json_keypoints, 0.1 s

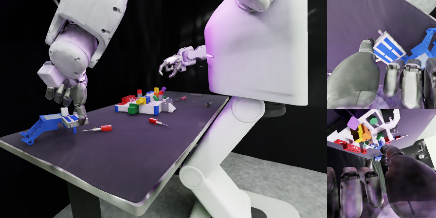R 443 -114 176, 2 57 -82, -90 -35 -26, 36, tips -41 -72 200, -37 -115 199, -18 -75 99, 1 -78 90, 19 -87 80. L 441 482 83, 7 23 -97, 94 -34 -1, 70, tips -53 58 200, -53 141 200, -17 75 101, 3 76 93, 21 82 84. Camera -30 775 243, 47 -85 -26, -88 -48 0
{"right": {"points": [441.0, -181.9, 274.6, 468.4, -103.9, 183.3, 418.3, -123.2, 168.7], "thumb": [-40.6, -72.3, 200.2], "index": [-37.4, -115.4, 198.8], "middle": [-17.5, -74.6, 98.9], "ring": [1.1, -78.3, 90.5], "little": [19.4, -86.6, 80.0]}, "left": {"points": [432.9, 454.1, 199.6, 483.7, 466.6, 82.6, 399.1, 496.8, 83.6], "thumb": [-53.2, 58.0, 200.0], "index": [-53.5, 141.1, 200.5], "middle": [-16.6, 74.8, 100.8], "ring": [2.7, 75.8, 92.7], "little": [20.6, 82.5, 84.2]}}

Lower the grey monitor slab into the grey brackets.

{"right": {"points": [441.0, -181.9, 274.7, 469.6, -103.5, 183.6, 417.3, -123.6, 168.4], "thumb": [-40.3, -73.0, 200.0], "index": [-37.4, -115.2, 198.8]}, "left": {"points": [433.0, 454.5, 199.5, 477.8, 468.7, 82.5, 404.8, 495.1, 83.5], "thumb": [-53.2, 57.9, 200.0], "ring": [2.8, 75.7, 92.8]}}
